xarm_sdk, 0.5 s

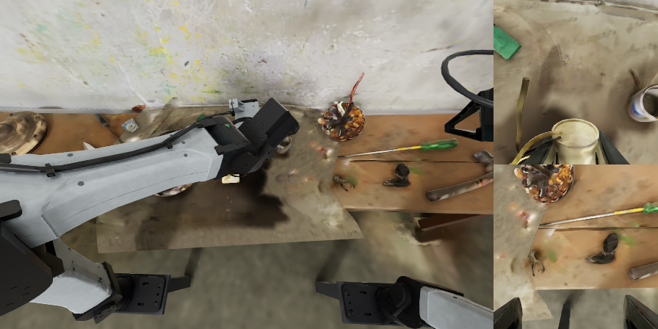R 272 -354 299, 46 0 -89, 1 -100 1, 68. L 358 11 127, 68 0 -73, 10 -99 10, 27. Camera 58 1 555, 47 4 -88, 3 -100 -2
right.set_servo_cartesian([272.2, -354.1, 299.4, 179.3, -27.1, 1.1])
right.set_gripper_position(585)
left.set_servo_cartesian([357.8, 11.4, 127.2, 172.2, -42.6, 11.2])
left.set_gripper_position(237)

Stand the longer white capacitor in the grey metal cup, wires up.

right.set_servo_cartesian([272.2, -354.0, 299.5, 179.3, -27.1, 1.0])
right.set_gripper_position(586)
left.set_servo_cartesian([368.0, -31.4, 138.5, 180.8, -52.5, -6.4])
left.set_gripper_position(188)
